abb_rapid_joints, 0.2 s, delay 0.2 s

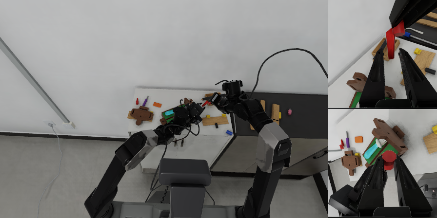R joints 19 112 -110 40 5 50, 446 -162 218, 62 33 -71, -27 -76 -59, 15. L joints -48 129 -88 -37 5 19, 432 -118 198, 72 -68 -12, -68 -67 -30, 21. Camera -84 50 927, 56 2 -83, 3 -100 0
T_ROB_R: MoveAbsJ [19.4,112.5,-109.9,40.2,4.6,49.8], vmax, fine, tool0;
T_ROB_R: g_MoveTo 15.2;
T_ROB_L: MoveAbsJ [-48.2,129.2,-87.8,-37.4,4.6,19.1], vmax, fine, tool0;
T_ROB_L: g_MoveTo 20.5;

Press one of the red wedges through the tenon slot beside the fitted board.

T_ROB_R: g_MoveTo 0.0;
T_ROB_L: MoveAbsJ [-48.2,128.2,-85.9,-38.1,4.6,19.1], vmax, fine, tool0;
T_ROB_L: g_MoveTo 21.2;
